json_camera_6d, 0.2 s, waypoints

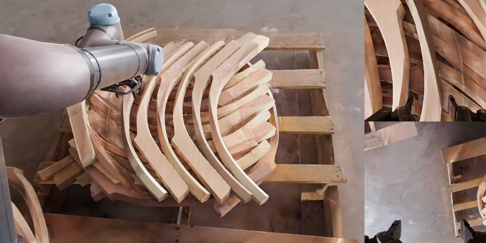R 517 88 435, 25 17 95, -93 -25 28, 87. L -186 -93 1124, 7 60 80, -99 -4 11, 53. Camera 1077, -7 -60 -80
{"right": {"position": [0.517, 0.088, 0.435], "rotation": [-0.285, 0.953, -0.101, -0.926, -0.247, 0.284], "gripper": 0.087}, "left": {"position": [-0.186, -0.093, 1.124], "rotation": [-0.100, 0.801, -0.590, -0.993, -0.041, 0.112], "gripper": 0.053}}

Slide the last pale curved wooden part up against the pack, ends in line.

{"right": {"position": [0.517, 0.088, 0.435], "rotation": [-0.285, 0.953, -0.101, -0.926, -0.247, 0.284], "gripper": 0.087}, "left": {"position": [-0.185, -0.095, 1.122], "rotation": [-0.100, 0.802, -0.588, -0.993, -0.041, 0.113], "gripper": 0.052}}
